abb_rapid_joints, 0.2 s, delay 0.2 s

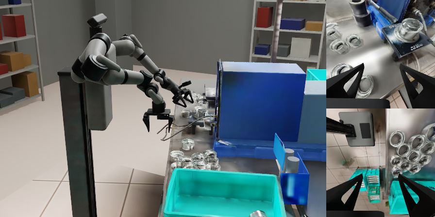R joints -54 74 -74 -142 -7 59 -58, 307 -186 191, 1 -2 -100, 100 -1 1, 89. L joints -7 91 -38 -100 64 -12 -20, 417 413 113, 71 -35 -62, -43 -90 1, 89. Camera 499 -1749 869, -10 93 -34, 99 11 0
T_ROB_R: MoveAbsJ [-53.8,74.2,-73.7,-142.1,-7.5,58.7,-58.2], vmax, fine, tool0;
T_ROB_R: g_MoveTo 89.3;
T_ROB_L: MoveAbsJ [-7.4,91.2,-37.7,-100.0,63.8,-11.7,-20.3], vmax, fine, tool0;
T_ROB_L: g_MoveTo 89.2;

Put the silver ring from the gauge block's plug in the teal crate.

T_ROB_R: MoveAbsJ [-53.7,73.9,-73.9,-142.2,-7.6,59.2,-58.0], vmax, fine, tool0;
T_ROB_R: g_MoveTo 89.2;
T_ROB_L: MoveAbsJ [-5.6,92.6,-39.8,-95.9,71.9,-8.4,-13.4], vmax, fine, tool0;
T_ROB_L: g_MoveTo 89.9;
